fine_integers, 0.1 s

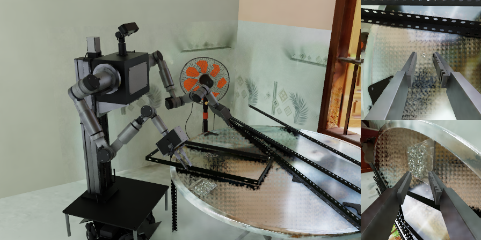R 476 -290 85, 67 -18 -72, -70 19 -69, 26. L 546 293 86, 41 41 -81, 71 -71 1, 24. Camera 947 -1675 845, -32 88 -34, 94 34 0
47624,-28985,8511,-15520,20292,-8104,2627,54619,29278,8613,-25797,-10703,-8272,2402

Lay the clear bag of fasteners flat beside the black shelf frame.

done
